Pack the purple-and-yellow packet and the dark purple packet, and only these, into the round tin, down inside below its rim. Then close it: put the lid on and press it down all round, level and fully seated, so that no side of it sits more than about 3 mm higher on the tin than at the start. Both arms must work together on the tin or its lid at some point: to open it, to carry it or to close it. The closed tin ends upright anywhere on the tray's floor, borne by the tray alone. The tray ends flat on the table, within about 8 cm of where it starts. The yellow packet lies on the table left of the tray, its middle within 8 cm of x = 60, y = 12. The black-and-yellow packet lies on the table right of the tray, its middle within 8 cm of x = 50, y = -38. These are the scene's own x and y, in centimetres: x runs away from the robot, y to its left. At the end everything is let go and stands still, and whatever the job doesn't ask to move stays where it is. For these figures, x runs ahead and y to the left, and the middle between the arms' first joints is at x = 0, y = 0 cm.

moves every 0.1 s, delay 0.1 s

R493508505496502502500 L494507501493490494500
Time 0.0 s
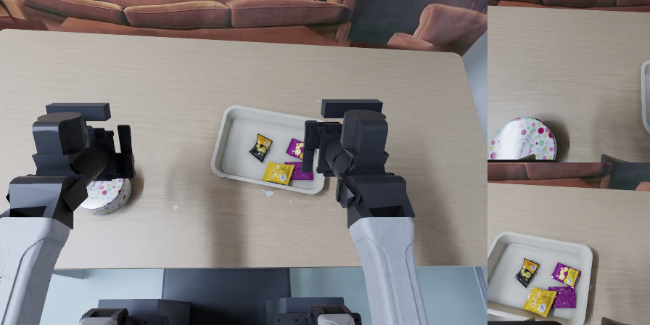C566 R549655321500567575600499501074 L438659318499570572600500502073

R485515511492505504500 L488514501486480488500
R475530519485509508500 L484523502481471483500
R467546522479513510500 L481532501477467481500
R463555524478516509493 L480535500477464482500
R461555525480518507493 L478534501479462484500
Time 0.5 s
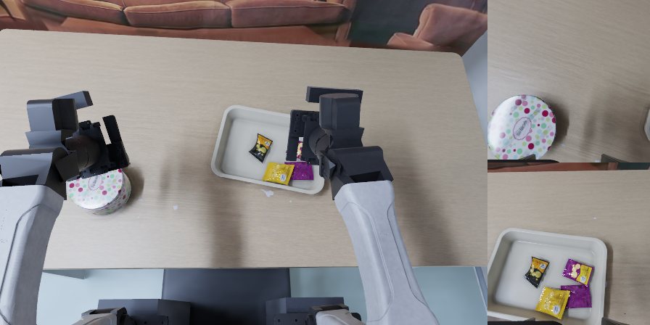C566 R541663327499576565600505495072 L434663317494583555595488529073

R461553525481519505500 L477534501480460485500
R461552526482520504500 L476535500479460486500
R463551525483522501495 L478533499479459488500
R464551523483522498495 L480531499479459490500
R471544519486520497500 L482529499480458492500
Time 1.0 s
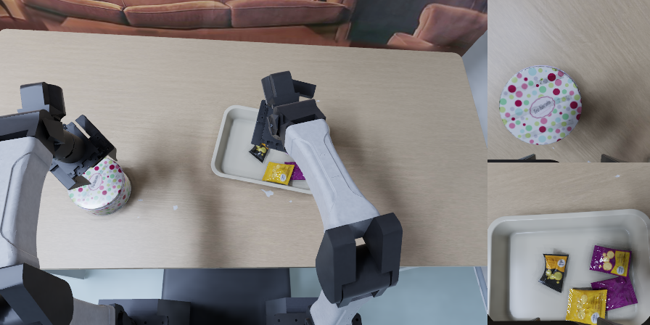C566 R524683338506591542597505475062 L425674317491596525567487573073

R477537516489518497500 L482529499480458493500
R489524509494513498500 L487523499485470495500
R496515505497509498500 L491517500491482498500
R500511500498505498500 L496510499495491500500
R500511499498503498500 L497508497496495500500
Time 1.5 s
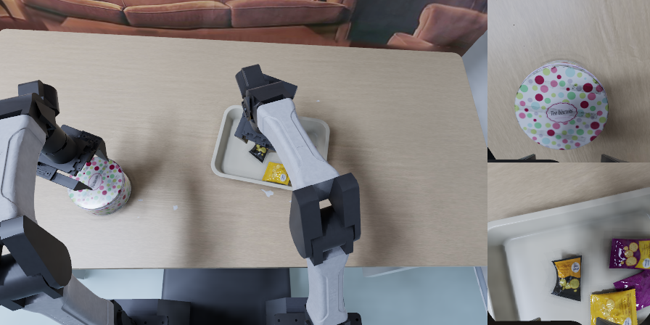C566 R516691343512594531592501460062 L421680318493600506534497594073

R500514497497502498500 L497509495495497500500
R500514496496502498500 L497509495495498500500
R500513496496502498500 L497509495495499500500
R500511497497501498500 L497507497496499500500
R500504498 L499504498
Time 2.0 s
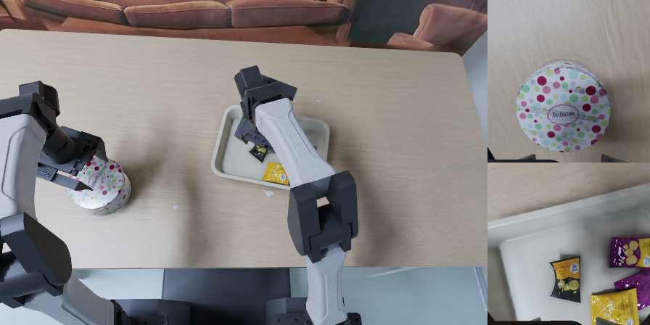C566 R516693343514595529591499458062 L421681318493600503531499595073

hold
hold
hold
R503507508 L486500504501500498500
R506516516 L472501508501500496500
R506516516 L474502508501500496500
